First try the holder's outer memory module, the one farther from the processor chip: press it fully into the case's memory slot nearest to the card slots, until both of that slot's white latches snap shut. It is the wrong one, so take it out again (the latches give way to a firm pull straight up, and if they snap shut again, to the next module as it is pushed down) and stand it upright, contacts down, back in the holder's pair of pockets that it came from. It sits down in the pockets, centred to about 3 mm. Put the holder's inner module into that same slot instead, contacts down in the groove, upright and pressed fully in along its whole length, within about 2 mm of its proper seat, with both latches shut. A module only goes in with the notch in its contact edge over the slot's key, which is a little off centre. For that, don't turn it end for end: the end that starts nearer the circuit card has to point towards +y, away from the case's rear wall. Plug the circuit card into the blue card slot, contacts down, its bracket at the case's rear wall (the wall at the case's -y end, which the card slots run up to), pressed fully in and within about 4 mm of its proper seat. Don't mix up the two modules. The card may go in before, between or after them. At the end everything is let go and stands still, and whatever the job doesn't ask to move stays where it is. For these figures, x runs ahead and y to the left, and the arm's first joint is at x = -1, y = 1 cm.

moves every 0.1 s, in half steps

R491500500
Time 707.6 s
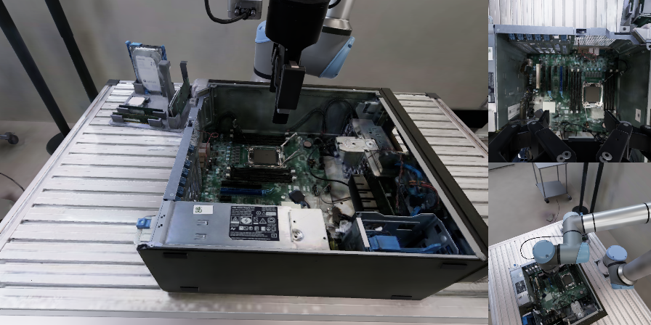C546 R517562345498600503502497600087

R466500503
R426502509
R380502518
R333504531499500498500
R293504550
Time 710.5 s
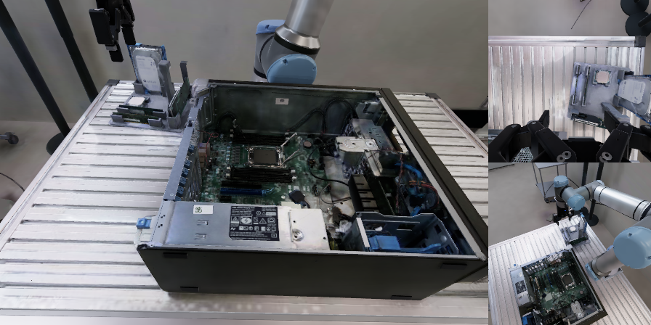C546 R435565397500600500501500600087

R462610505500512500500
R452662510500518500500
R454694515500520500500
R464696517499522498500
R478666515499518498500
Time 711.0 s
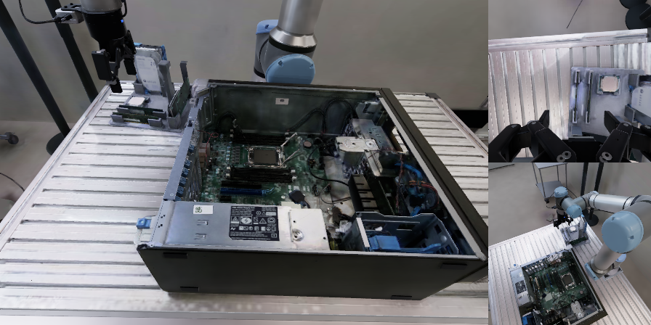C546 R429587398500600500509500600087

R490616511499512498500
R496570506500508500500
R500538504
R499518503
R501510502
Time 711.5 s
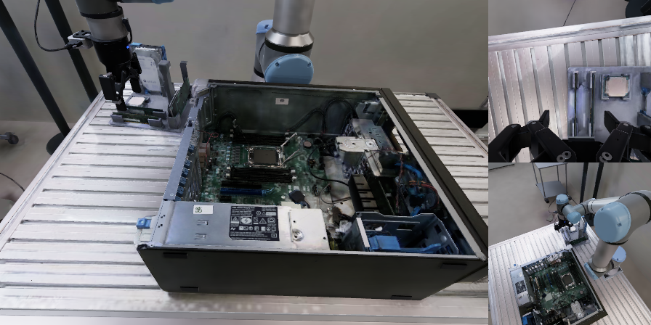C546 R428598399500600500513500599087

R500504500
R500502500
hold
hold
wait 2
R499506498500500500460
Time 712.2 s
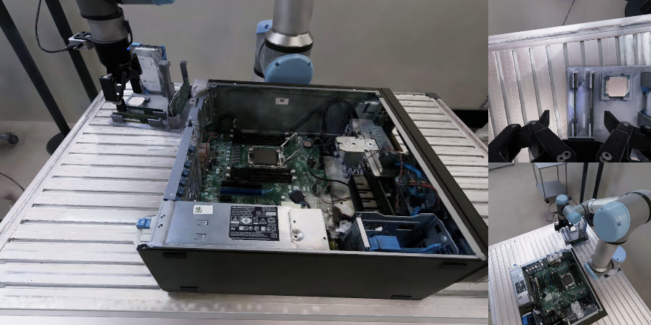C546 R428599399500600500514500599087

R499512498500500500460
R499518498500500500460
R499524498
R500526500500500500460
R500526500500500500461
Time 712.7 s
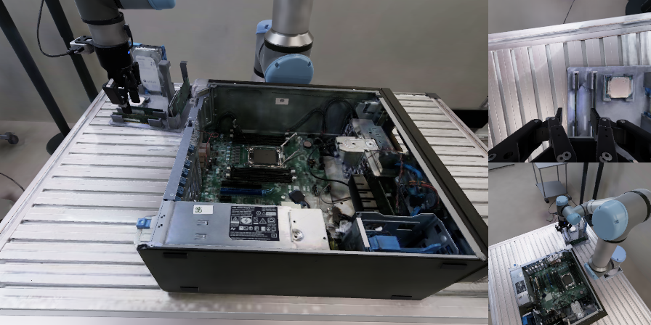C546 R427601399500600500514500599048

R500526500500500500475
R500524500500500500476
R502522499500500500484
R502520499
R502516499
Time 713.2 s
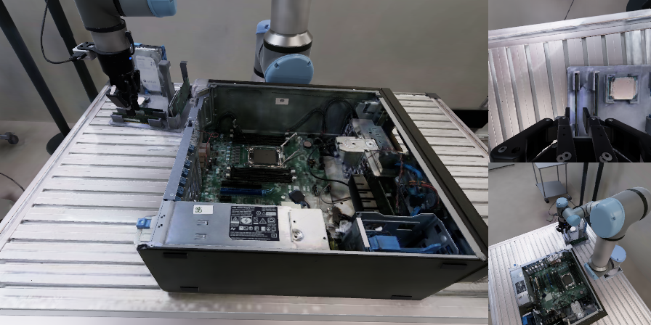C546 R427605399500600500514500599024

R500514500
R500512500
R500512500
R501512502
R501512502
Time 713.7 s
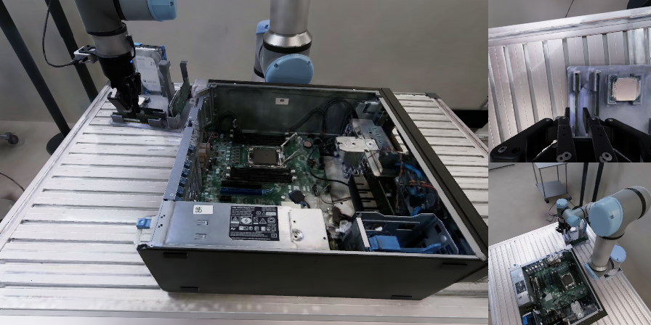C546 R427606399500600500514500599024

R501510502
R501510502
R500510500
R500508500
R500508500
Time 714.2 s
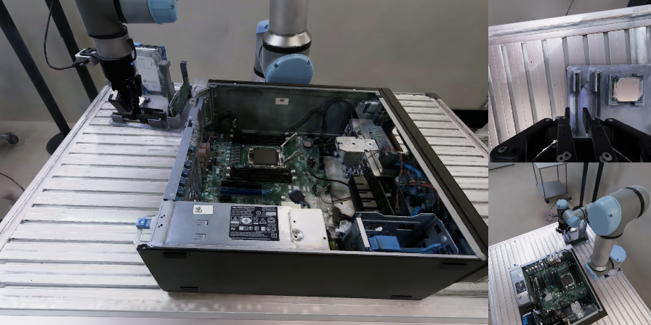C546 R427608399500600500514500599024

R500508500
R501508502
R501508502
R501510502
R501510502
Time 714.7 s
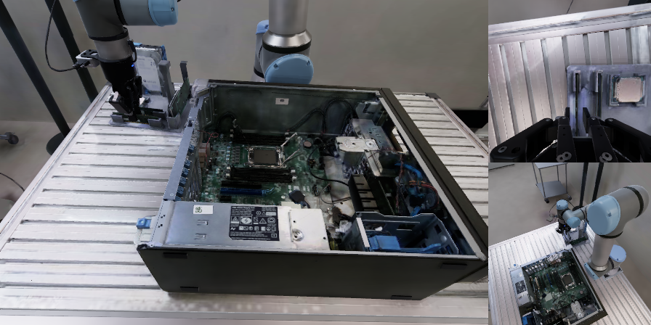C546 R428609399500600500514500599024

R500508500
R500506500
hold
hold
hold
hold
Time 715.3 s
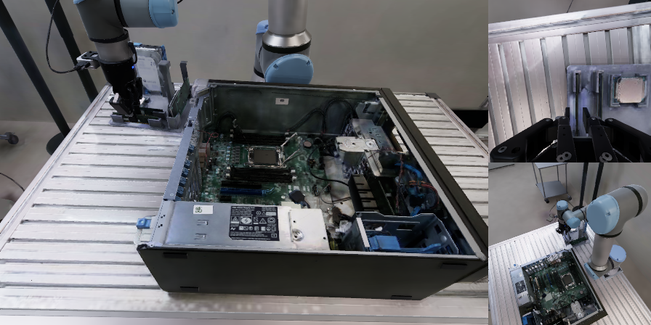C546 R427610399500600500514500599024

R501500502500500500476
R501500502500500500476
R500500500500500500476
hold
R500498500500500500487
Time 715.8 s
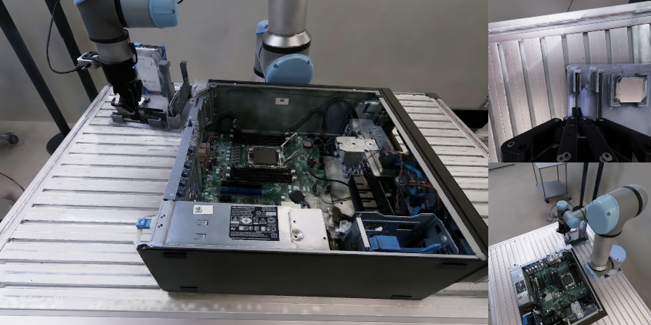C546 R428610399500600500514500599002

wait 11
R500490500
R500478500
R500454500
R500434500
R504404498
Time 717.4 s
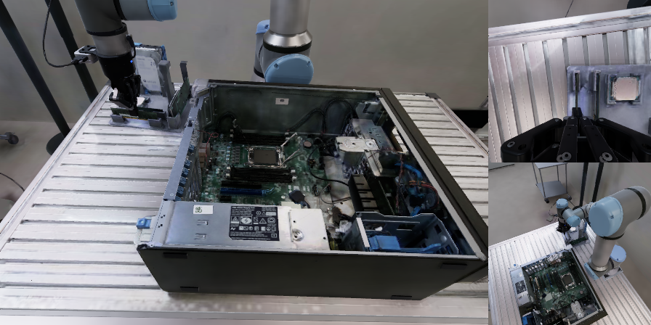C546 R428605399500600500514500599002

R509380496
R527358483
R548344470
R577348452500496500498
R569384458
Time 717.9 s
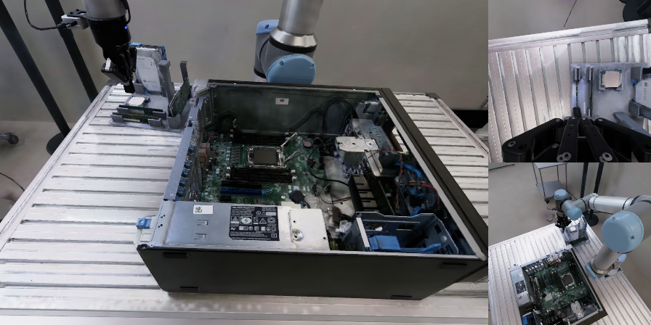C546 R432585396500600500514500599000

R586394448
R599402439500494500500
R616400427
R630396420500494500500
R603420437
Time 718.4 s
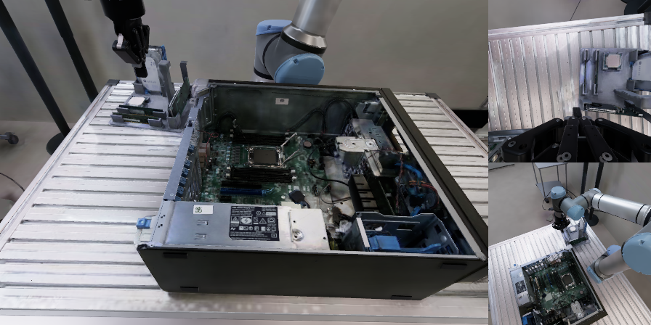C546 R447569387500600500511500599000

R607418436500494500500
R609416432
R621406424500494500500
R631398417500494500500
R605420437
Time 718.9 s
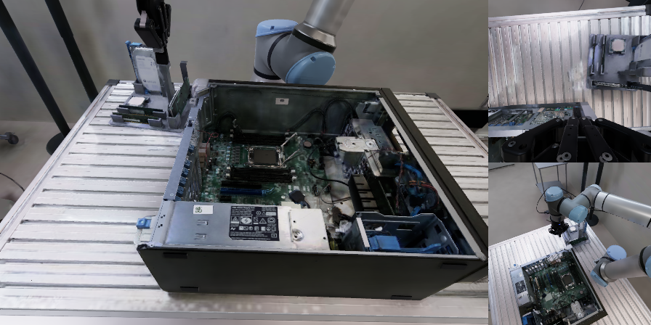C546 R462557377500600500508500600000

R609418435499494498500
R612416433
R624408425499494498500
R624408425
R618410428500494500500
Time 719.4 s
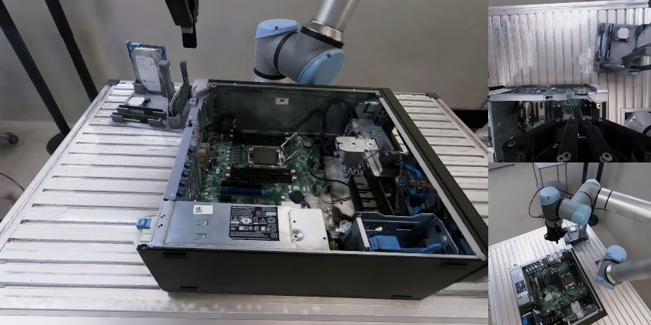C546 R481543365500600500505500600000

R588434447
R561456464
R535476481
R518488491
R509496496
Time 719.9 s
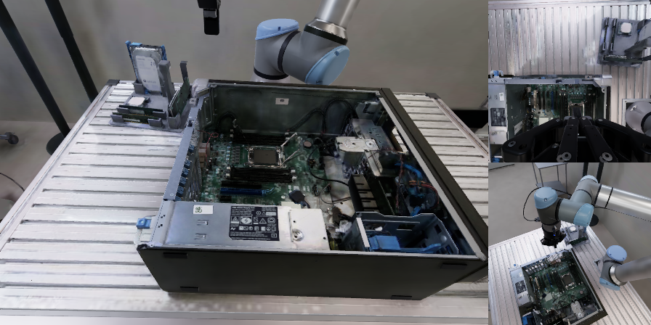C546 R489536360500600500504500600000

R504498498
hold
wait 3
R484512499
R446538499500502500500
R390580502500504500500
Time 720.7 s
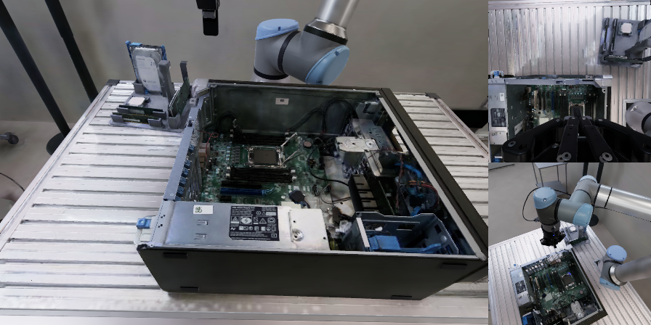C546 R488537360500600500504500600000

R329630518500506500500
R277678544500508500500
R313652545500506500500
R296678578500508500500
R352634566500506500500
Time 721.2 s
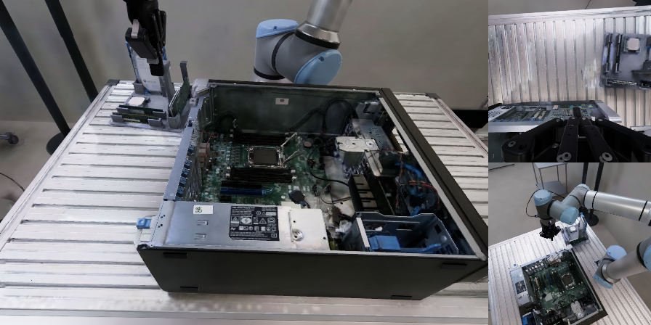C546 R460559364500600500507500600000

R335662601500508500500
R332684636500508500500
R367652617500506500500
R373666643500508500500
R394662650500508500500
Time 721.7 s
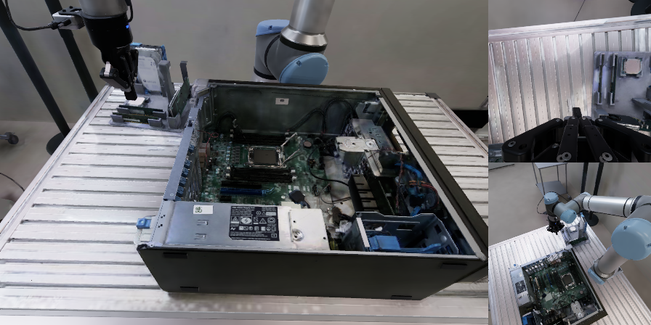C546 R437583381500600500511500599000

R411652649500508500500
R436624626
R461586590
R479552554
R490528531
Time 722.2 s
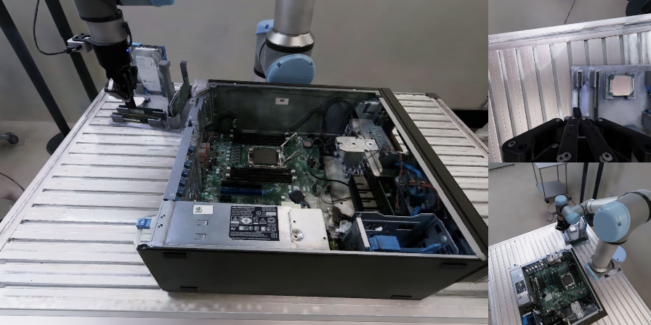C546 R428599397500600500514500599000

R496514515
R499506507
R500504504
hold
hold
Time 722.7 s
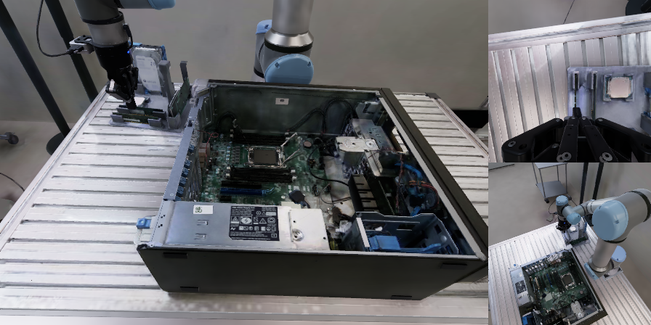C546 R427601399500600500514500599000

hold
hold
hold
R502504499500500500524
R502508499500500500524
R500514500500500500524
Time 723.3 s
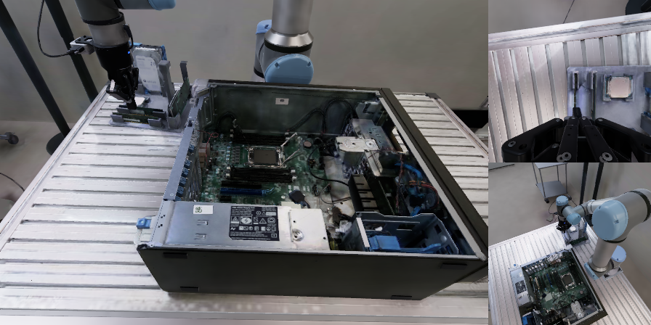C546 R428601399500600500514500599006

R500520500500500500524
R499522498500500500513
R499522498
R500516500
R500516500
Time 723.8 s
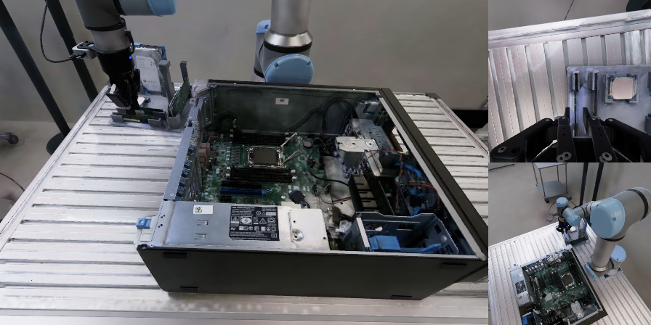C546 R428604399500600500514500599024

R500514500
R500514500
R500514500
R500512500
R500512500
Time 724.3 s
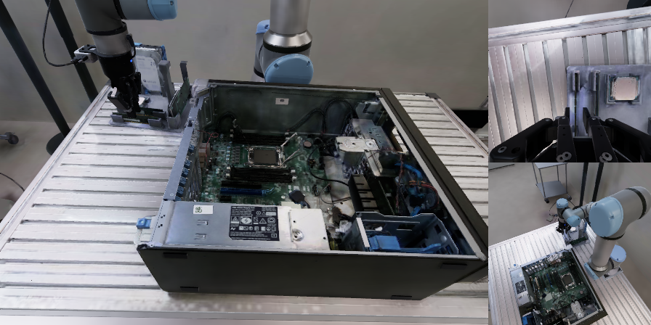C546 R428606399500600500514500599024

R500510500
R500510500
R500508500
R500508500
R500508500
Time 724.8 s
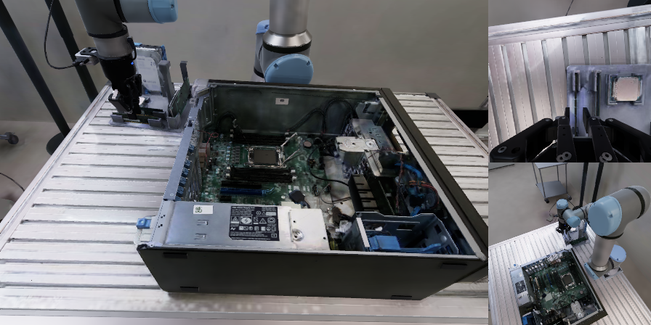C546 R428607399500600500514500599024

R500508500
R500508500
R500508500
R500508500
R500508500
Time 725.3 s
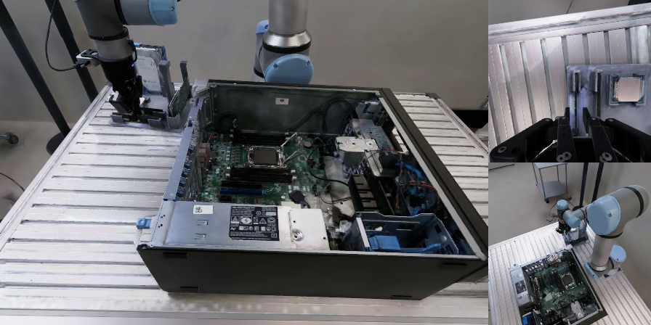C546 R428609399500600500514500599024

R500508500
R500508500
R500506500
hold
hold
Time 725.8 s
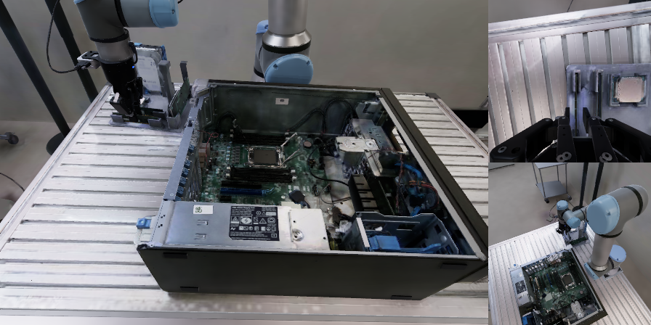C546 R428610399500600500514500599024

hold
hold
hold
R500500500500500500476
R499500498500500500476
R500500500500500500476
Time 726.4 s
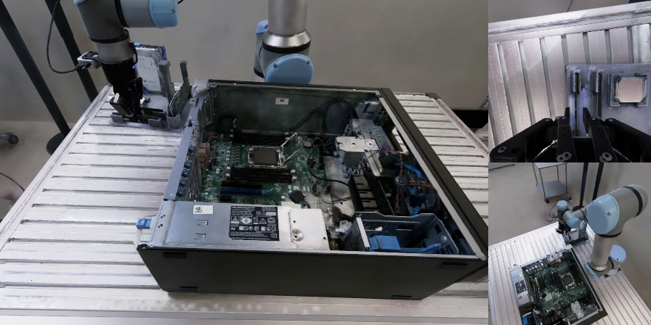C546 R428610399500600500514500599019

R500498500
R499498498500500500487
hold
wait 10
R501488502
R501476502
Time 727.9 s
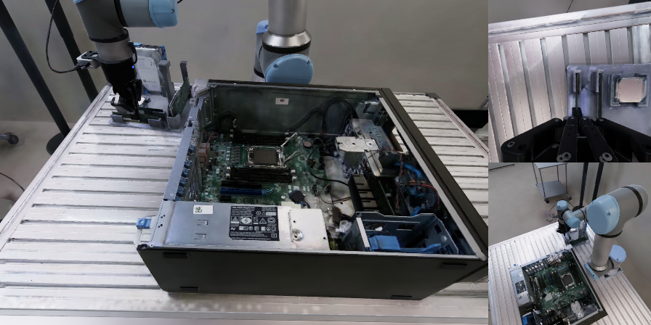C546 R428609399500600500514500599002

R501454502
R501434502
R504404498
R507382497
R527360483
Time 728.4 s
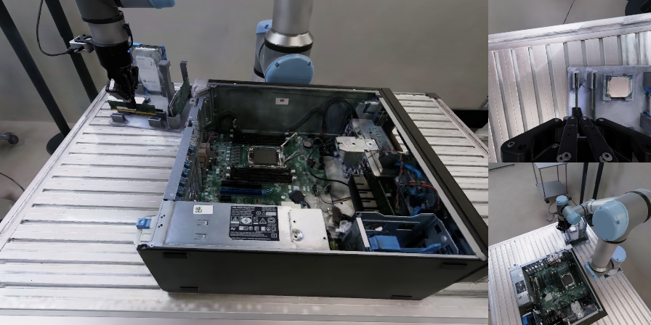C546 R428598399500600500514500599002

R546346471
R575348453500496500498
R599356439
R586394448
R599404442500494500498
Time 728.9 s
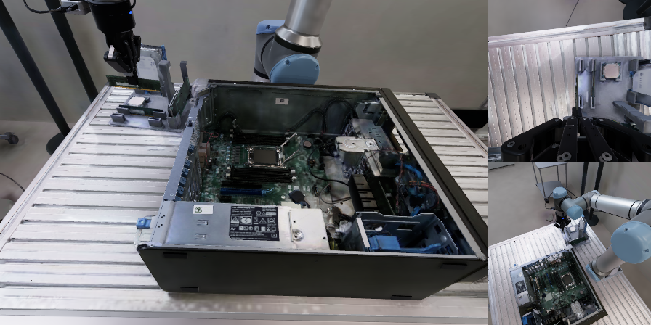C546 R438577392500600500513500599002

R607408436500494500498
R620404427500494500498
R630398420499494498498
R603420437
R607418436499494498498
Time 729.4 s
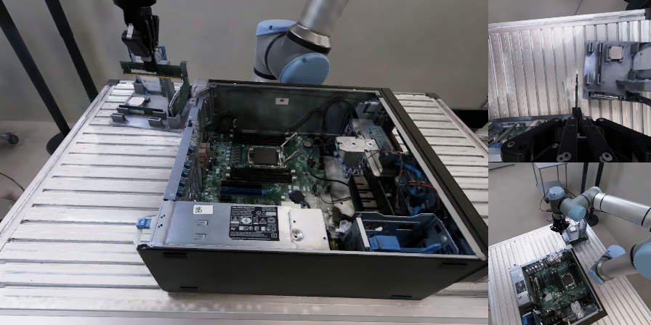C546 R454563382500600500510500600002

R610416434
R622408426500494500498
R633400421500494500498
R606422438
R608418438500494500498
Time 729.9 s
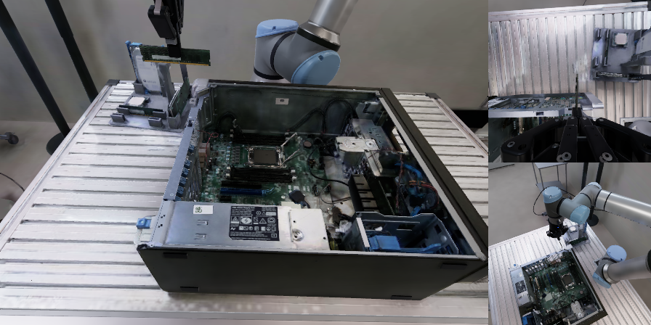C546 R472550371500600500507500600002

R610416434
R611414431500494500498
R611414431
R584436449
R557458466
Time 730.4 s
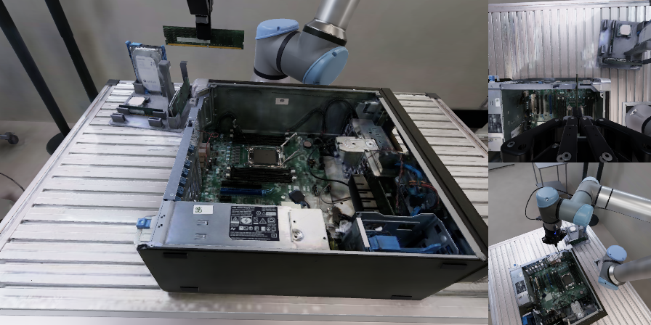C546 R487538362500600499504501600002

R532478483
R516490492
R507496497
hold
R496504502
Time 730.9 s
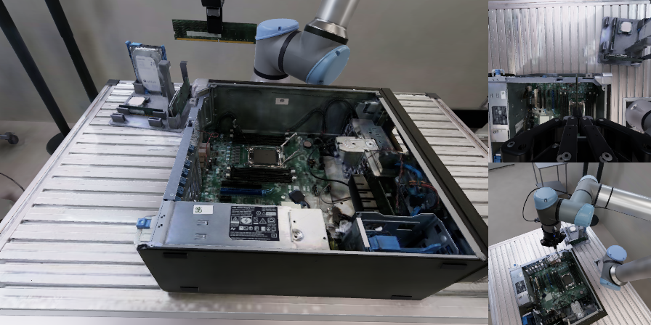C546 R491535360500600500504500600002

R493506503
R493506503
R493504503
R496504502
hold
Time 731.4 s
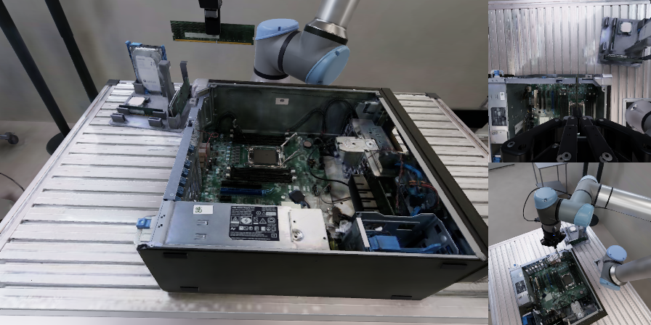C546 R490536360500600500504500600002

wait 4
R502508495
R503536479
R508580456
R519632433
R535680417
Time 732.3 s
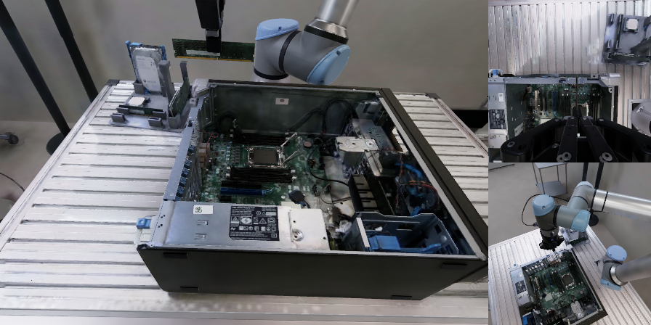C546 R490541357500600499504501600002

R558718412
R583744418
R573694443
R587696459
R597688476
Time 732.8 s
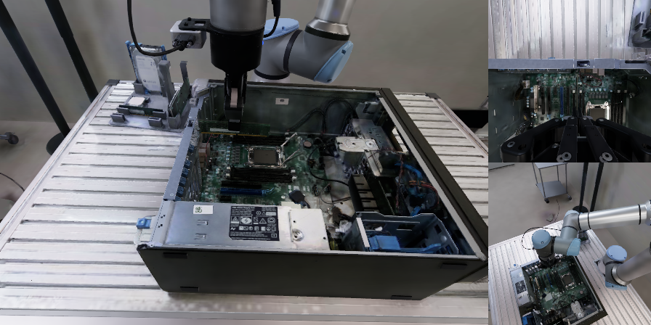C546 R500575344500600499504501600002

R604684490
R600668501
R581630508
R557588508
R535552508
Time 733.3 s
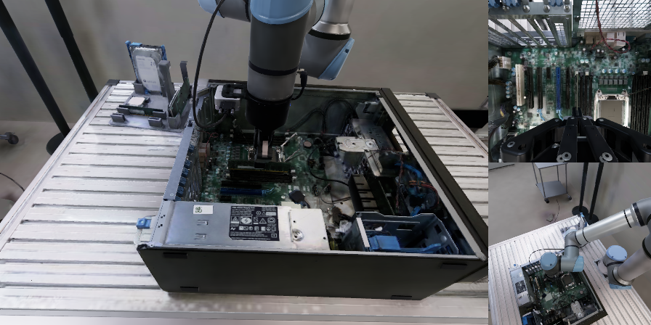C546 R513597344500600499504501600002

R518526505
R508514503
R503506501
R501504502
hold
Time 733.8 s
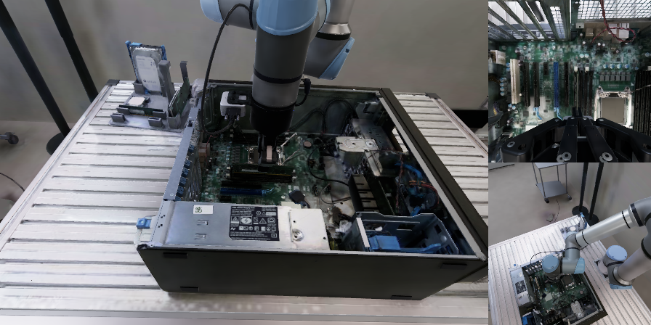C546 R515600344500600500504501600002

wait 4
R499500498
R499504498
R499506498
R499508498
R499508498
R500508500
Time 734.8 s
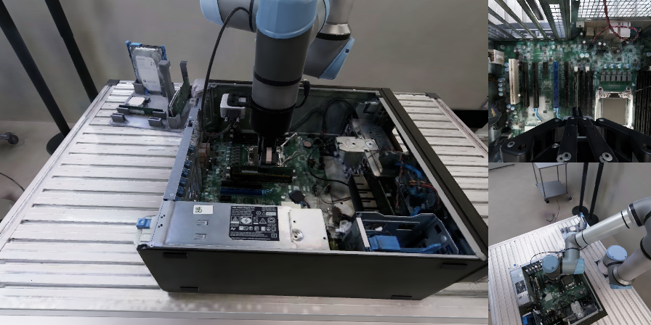C546 R515601344500600500504500600002

R500508500
R500508500
R500508500
R500508500
R500508500
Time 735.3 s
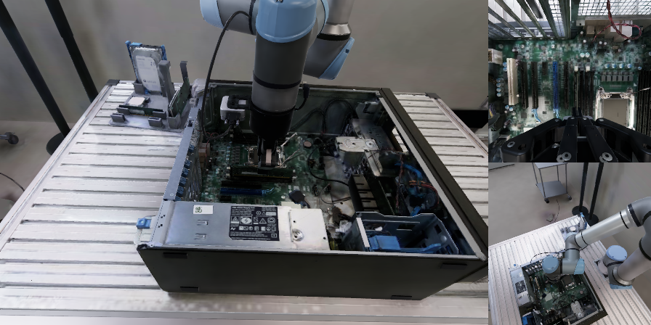C546 R515602344500600500504500600002

R500506500
R500506500
R500504500
R500504500
hold
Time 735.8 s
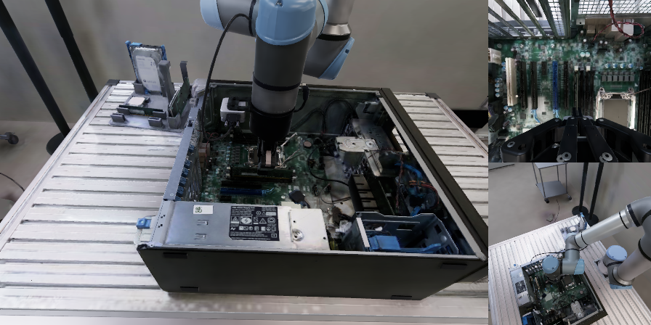C546 R515603344500600500504500600002

R500504500
hold
R500504500
hold
R500504500
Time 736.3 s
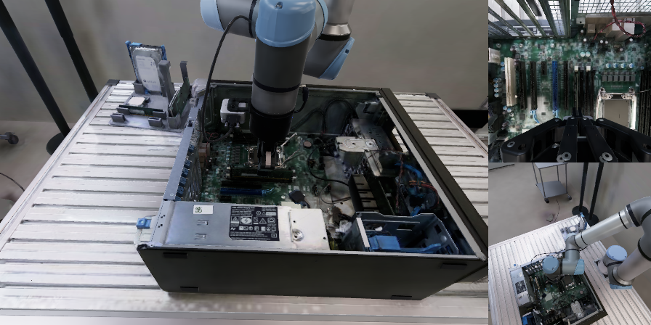C546 R515603344500600500504500600002

hold
R500504500
R500506500
R500506500
R500506500
